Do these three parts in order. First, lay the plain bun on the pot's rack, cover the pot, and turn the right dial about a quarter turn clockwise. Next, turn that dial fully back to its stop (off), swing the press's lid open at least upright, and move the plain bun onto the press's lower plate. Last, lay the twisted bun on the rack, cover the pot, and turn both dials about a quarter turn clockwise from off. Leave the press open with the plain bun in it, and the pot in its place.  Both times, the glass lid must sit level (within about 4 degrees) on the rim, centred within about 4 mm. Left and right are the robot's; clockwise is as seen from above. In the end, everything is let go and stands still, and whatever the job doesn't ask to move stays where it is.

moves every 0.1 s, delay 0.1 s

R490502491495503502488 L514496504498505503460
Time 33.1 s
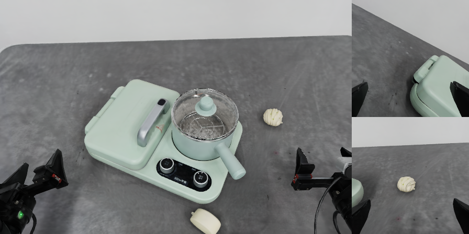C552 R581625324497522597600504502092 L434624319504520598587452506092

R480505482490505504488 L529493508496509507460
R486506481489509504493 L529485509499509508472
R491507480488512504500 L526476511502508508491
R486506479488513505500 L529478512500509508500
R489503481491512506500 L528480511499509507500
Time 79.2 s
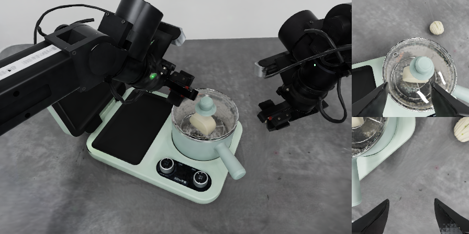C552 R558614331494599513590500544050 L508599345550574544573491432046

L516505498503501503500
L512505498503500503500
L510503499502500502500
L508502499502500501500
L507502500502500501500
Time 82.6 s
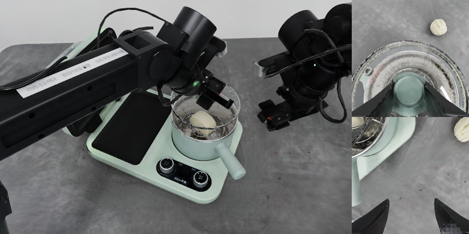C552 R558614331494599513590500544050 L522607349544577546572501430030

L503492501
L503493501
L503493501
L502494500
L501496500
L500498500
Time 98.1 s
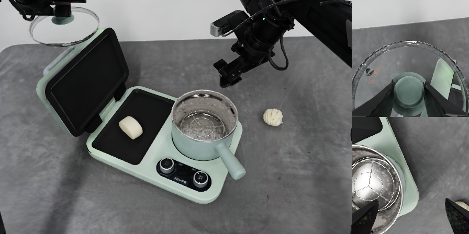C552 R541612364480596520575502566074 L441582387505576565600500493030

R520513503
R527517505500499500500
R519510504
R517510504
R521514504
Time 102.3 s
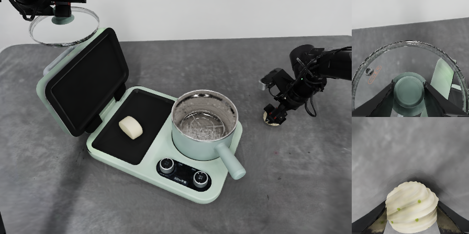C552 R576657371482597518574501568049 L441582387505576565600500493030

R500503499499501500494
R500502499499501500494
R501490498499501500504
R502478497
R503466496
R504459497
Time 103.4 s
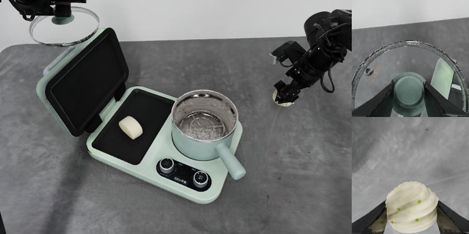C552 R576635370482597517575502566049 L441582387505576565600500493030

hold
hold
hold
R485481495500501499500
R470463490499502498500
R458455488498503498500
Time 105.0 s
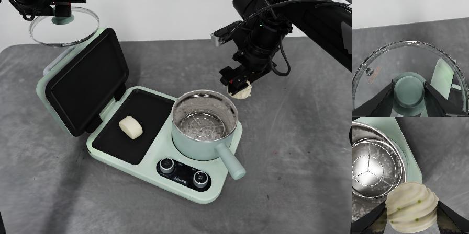C552 R538614356488599511578502562049 L441582387505576565600500493030

R473501493499504498500
R465501490499504498500
R476501493499503498500
R479507494499504498500
R476513493499504497500
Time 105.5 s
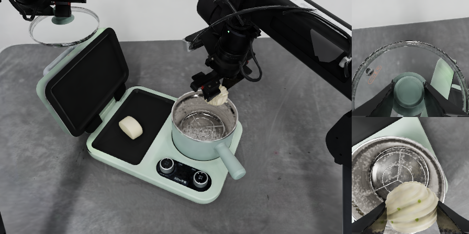C552 R526614352491599510581502559049 L441582387505576565600500493030

R476512494500503498500
R487521499
R498527504
R500528505
R499514505
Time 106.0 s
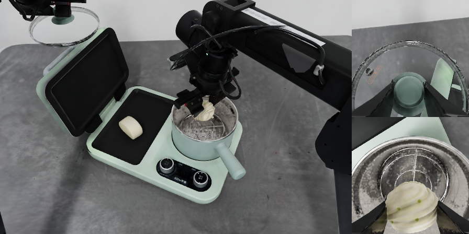C552 R520626348493600507581501558049 L441582387505576565600500493030

R500510505
R500510504
R500512504
R500510504
R501508504
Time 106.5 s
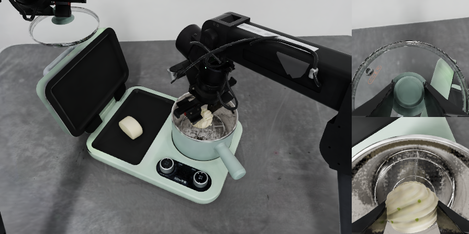C552 R519632349493599508581501558049 L441582387505576565600500493030

R501507504
R501506504
R500506504
R501506503
R501503503501501499514
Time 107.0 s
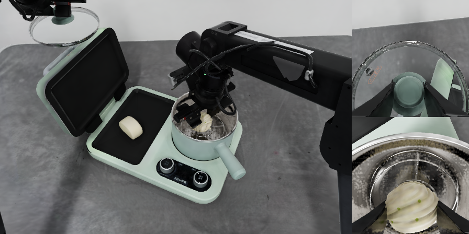C552 R519635349493599508581501558049 L441582387505576565600500493030

R501501503501501499513
R501500503501501499507
R501500503
R501500503
R501501502
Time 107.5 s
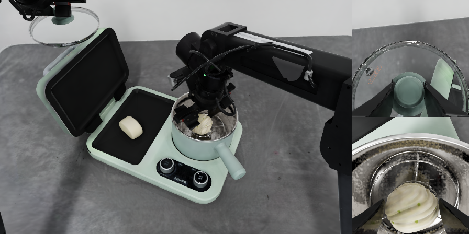C552 R519635349492599509582501558061 L441582387505576565600500493030

R501502501
hold
hold
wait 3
R500485501
R500470500
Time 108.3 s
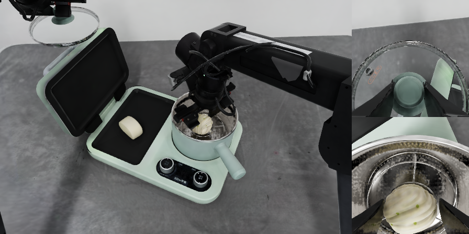C552 R519634350493599509582500557061 L441582387505576565600500493030

R501467499
R504469490499494498486
R505469483499489497486
R506478477500483495493
R506487475501479495500
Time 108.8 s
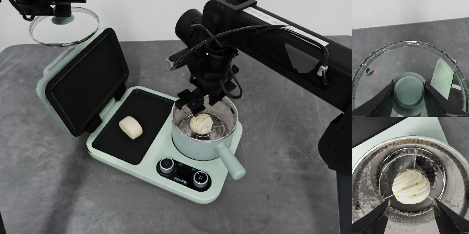C552 R520620346495599510576498565048 L441582387505576565600500493030

R507495475501478495500
R506498476501477495500
R505497478502477496500
R505497478503477496500
R504497481502481496500 L514500493500503500490
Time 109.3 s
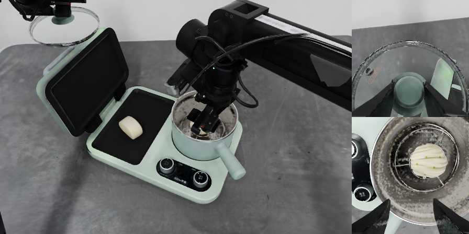C552 R524619335500599510548491587048 L441582387505576565600500493030

R503498484502483497500 L527500487500507500490
R503499485501485498500 L537497483500509499490
R502498490501490499500 L526493489502506499490
R502498490501490499500 L524495489502506499490
R502499487501487498500 L528497487501506500490
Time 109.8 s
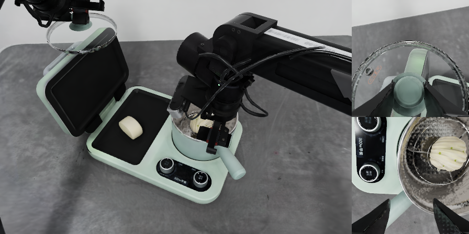C552 R526619329502599512529488595048 L453583381511577563598500483030

R503499485501485498500 L535496483501508499490
R501498490501490499500 L525495488501506499490
R501498490501490499500 L523496489501505499490
R503500487501488498500 L527499486501506499490
R503500484501486497500 L535499482501508499490
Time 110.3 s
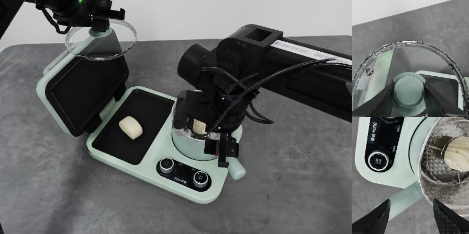C552 R527620323504599514511486598048 L467584375517577561596500472030

R502499490501490499500 L525497488502506499490
R502500490500490499500 L523499489502505499490
R503500488500488498500 L527501487502506499490
R503501484501486497500 L535502484501508499490
R501500489501490499500 L524500489501506498490
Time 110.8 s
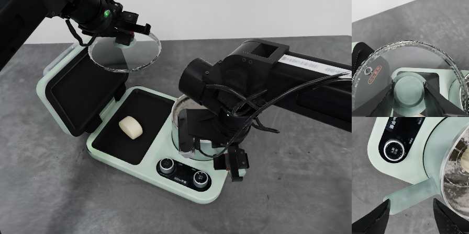C552 R529621318506599516492485599048 L482586368525577559592500460030

R501500490500490499500 L522502489501506498490
R502501488500488499500 L526506487501506499490
R503502484500485498500 L534507484501508499490
R502500489500490499500 L524503489501506499490
R502500489501490499500 L521504490502505498490
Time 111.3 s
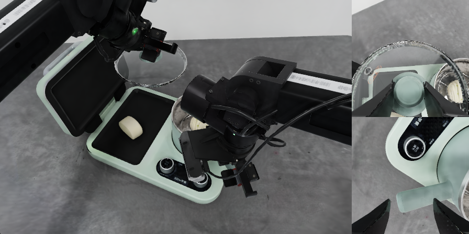C552 R530622312506598517475485596048 L494590362532577555587499450030

R503502487501488498500 L525509489502506498490
R503502484500486497500 L533512485501508499490
R502501490500490499500 L523505489501506498490
R502501490500490499500 L522506491501506498490
R503502487501488498500 L526511489501506499490
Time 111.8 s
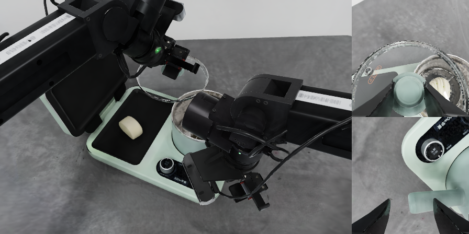C552 R531624308507598520460484590048 L504596357537577552582499443030

R503502485500486498500 L531513486501508499490
R502501489500490499500 L524510489501506499490
R501501491500492499500 L518507493501505499490
R502501491500492499500 L516505494501504499490
R502500491500493499500 L516506494501504499490
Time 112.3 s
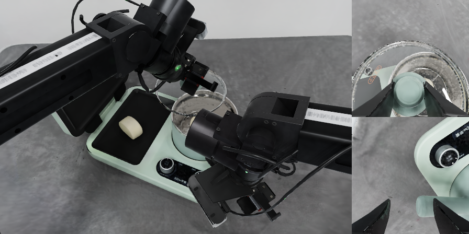C552 R533625303507597522446485583048 L515601352543576549576499435030

R502500492500494499500 L514506494500504499490
R502500493499495500500 L512504495501503499490
R501499495499495500500 L510502496501503499490
R501499495500496500500 L510502496
R501500495500496500500 L509502497500502500490
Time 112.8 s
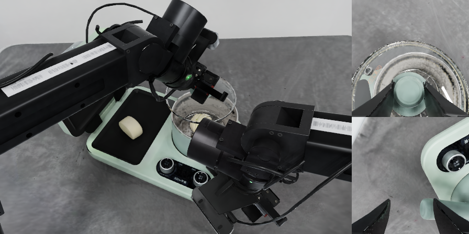C552 R533626301507597523440486579048 L519604350545576547574499432030

R501500495499496500500 L508502496500502500490
R501499495499496500500 L508502496500503500490
R501499496 L506499498
R501499497 L504499499
R501499497 L503497499
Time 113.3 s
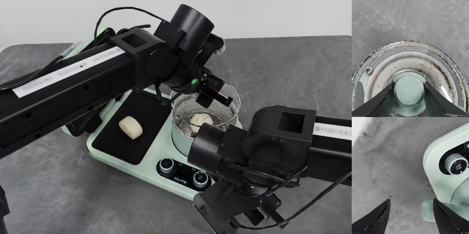C552 R533626300507597524437486576048 L522606349545577546572499431030

R501499497 L502496499
R501499497 L503496499
R501499497 L503497499
R501500498 L502497499
L501498500
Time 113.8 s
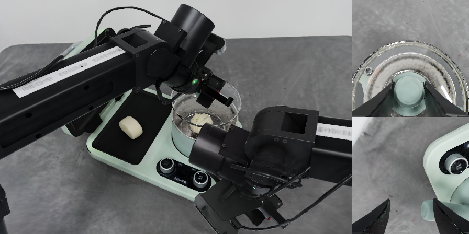C552 R533625300506597524436486576048 L522605349546577545572499430030

L501498500
hold
hold
hold
L499509500
L499517500
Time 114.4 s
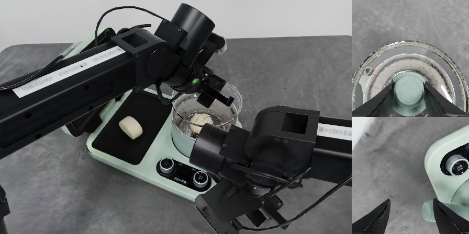C552 R533626300506597523436486576048 L522606349546576546571499430030

L499516500
L499513501
L499511501
L498512500
L498510501
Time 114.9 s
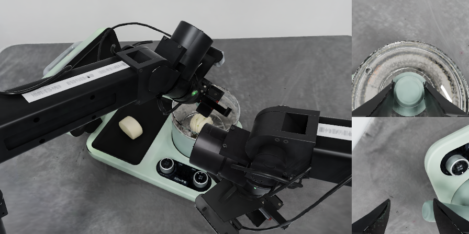C552 R533626300506597523436486576048 L522613348546577545571499430030

L499505501
L499505501
L498507501
L498509500
L498508500
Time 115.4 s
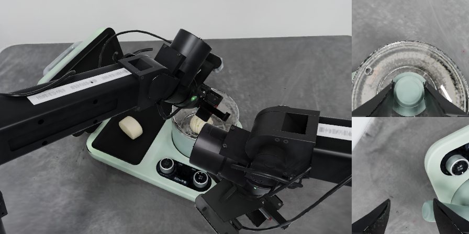C552 R533626300506597523436486576048 L522616349546576546571499430030

L499506501
L498504500500499500518
L498503500500499500518
L497504500499499501512
L495509498498499502500
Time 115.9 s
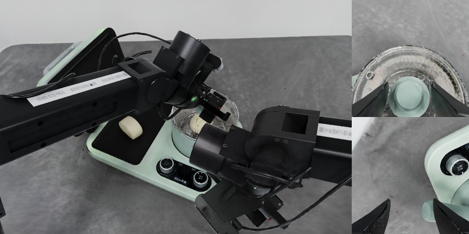C552 R533626300506597523436486576048 L523615350548574548571499430046

L495509497498499503500
L496507498498499502500
L497504499
L498503500
L499503500
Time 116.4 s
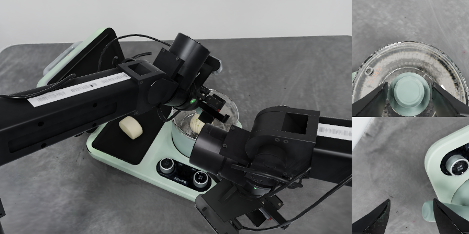C552 R533626300506597523436486576048 L522616349547575546571499430047

L499502500
hold
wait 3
R490506509 L494487497
R480511518 L488474494
R478511521 L488469494
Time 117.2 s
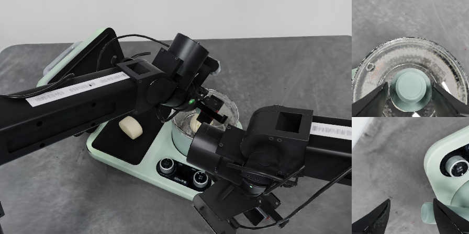C552 R531628302508597522436488576048 L520614348545576546572499431047

R479509519 L486468503501497499500
R479510519 L482472510500495500500
R477511520 L479470514500495500500
R484508515 L485478510500496500500
R488509512 L486479509500496500500
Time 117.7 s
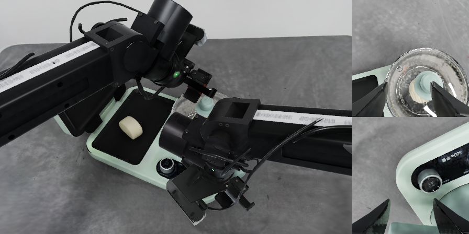C552 R521633310507597523436487576048 L512600352543575550577499436047

R490513512 L483476511499496500500
R489516513 L480473515500495500500
R491511510 L485481510499496500500
R494509507 L489486507499497501500
R497509505 L490486507499498501500
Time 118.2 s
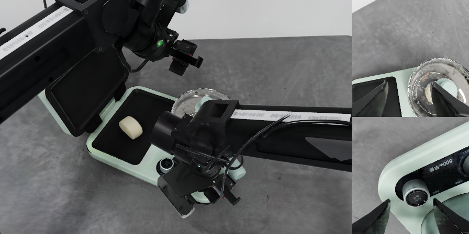C552 R518638314507597523436487576048 L505590358539575553581499442047

R499509504 L490486507500498500500
R500509503 L492489505500498500500
R499507503 L494491504
R499506503 L495493503499499500500
R499506502 L496494503
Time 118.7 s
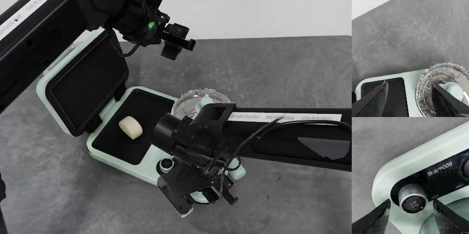C552 R518641315506597523436486576048 L500584361536575555584499445047

R500506502 L497494502500499500500
R500506502 L497494502
R499505502 L497493503
R499505501 L497495502
R499504501500500500477
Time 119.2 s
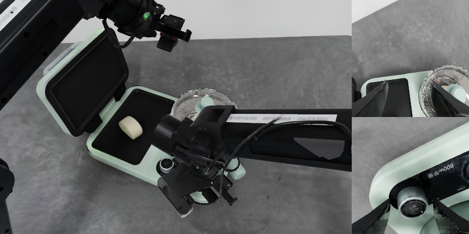C552 R518642315506597523436486576048 L498582363535575555585499447047

R500503501500500500477
R500502501500501500488 L502499499
R500502501500500500491 L502499499
R500502501500500500491 L502499499
R500502501500500500491
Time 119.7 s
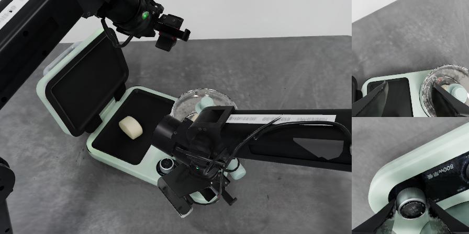C552 R518643315506597523436486576035 L498582363535576555584499446047

R500502501
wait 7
R500502501500512503490
R500502501501524506490
R500502501502543510490
R500501501504556513490
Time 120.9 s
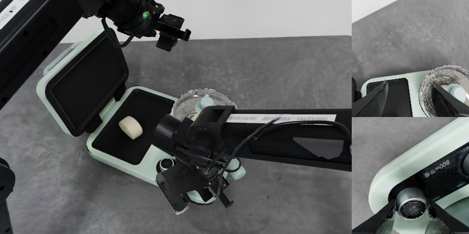C552 R518643315506597522457482589035 L499582363536576555584499446047

R500502501504563514490
R500502501504564515490
R500502501505564515490
R500502501505563514490
R500502501504555512490
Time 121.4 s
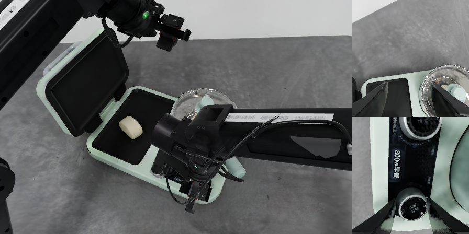C552 R518643315506597522552478583036 L499582363536576555584499446047

R500501501503547510490
R500501501502528506514
R500502501501513502512
R500501501501504500507
hold
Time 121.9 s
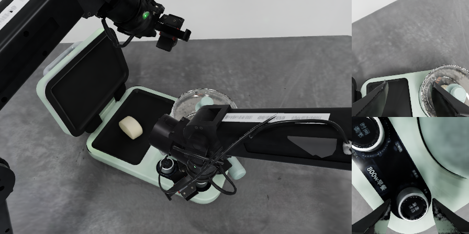C552 R518643314507597522581482555046 L499582363536576555584499446047

hold
hold
R500500502
R500500502
hold
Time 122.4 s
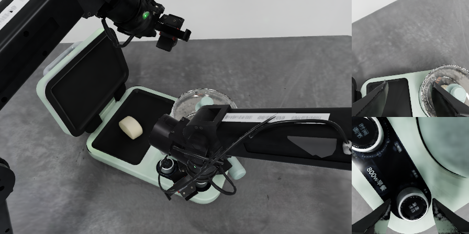C552 R518643315507597522582482554046 L499582363536576555584499446047

hold
hold
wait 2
R495486500500498499500
R490472498499495498500
R483476502497489495500
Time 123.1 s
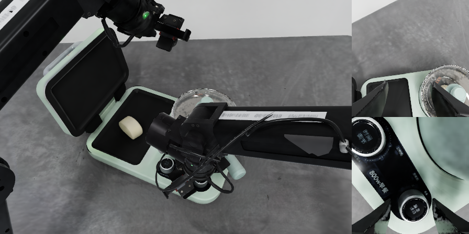C552 R515639315506597523581482556046 L499582363536576555584499446047

R480489507495484491500
R478499509494482489500
R478498510494481489500
R479498509494482491500
R484500508495484491500
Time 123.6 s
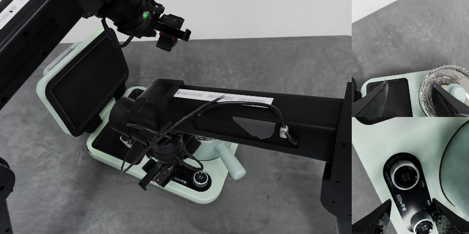C552 R502637321513597519562477575046 L499582363536576555584499446047

R488500505495486492500
R496499501497491495500
R502503499498496497500
R503506500498498498500
R503508500498498498500
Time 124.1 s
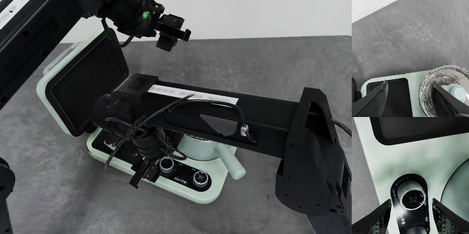C552 R498639323518597517552476582046 L499582363536576555584499446047

R503508500
R502507501
R502506501
R502506501499498499500
R502505500
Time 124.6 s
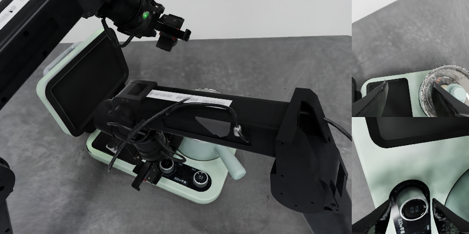C552 R499643324518597517550476583046 L499582363536576555584499446047

R502503499499498499479
R502502499499499500479
R502501499499499500489
R502501498498499499490
R502501498498499499490
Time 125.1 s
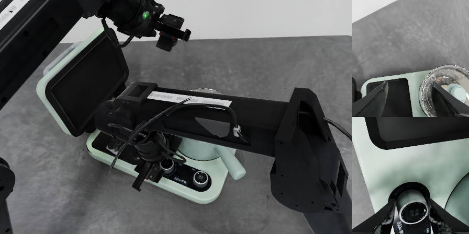C552 R498643324518597517550476583036 L499582363536576555584499446047

R502501498
R502501498
R502501498
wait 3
R501500499502511502490
R501501500504524504490
R501501499507543507490
R501501499510556509490
R501501499512563509490
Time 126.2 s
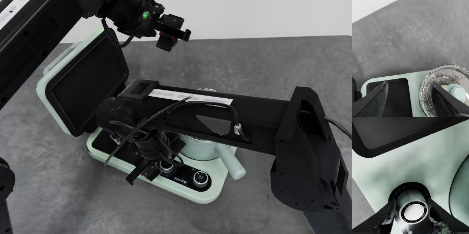C552 R498643324517597516580477555036 L499582363536576555584499446047

R501501499512565509490
R501501499512565509490
R500501499512565510490
R500501498511556509490
R499501498509548508490
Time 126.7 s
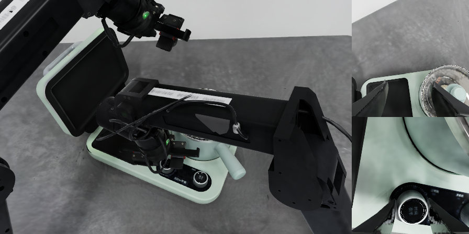C552 R499643324519597516593488464035 L499582363536576555584499446047

R498501498506529505514
R498501498503514503513
R499499500502506501508
R498498501502504501500
R497498501502503501500
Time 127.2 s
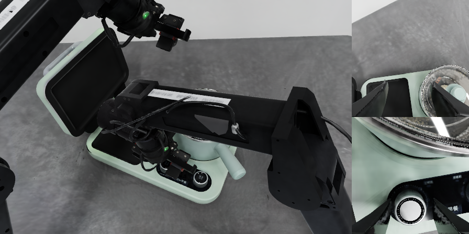C552 R499644323519597515582492443045 L499582363536576555584499446047

R497498501502502501500
R498498501
R499498501
hold
hold
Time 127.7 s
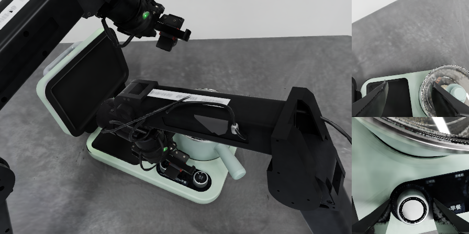C552 R498644323519597515581494441045 L499582363536576555584499446047

hold
hold
hold
hold
R497482497501500502500
R494466494502500504500
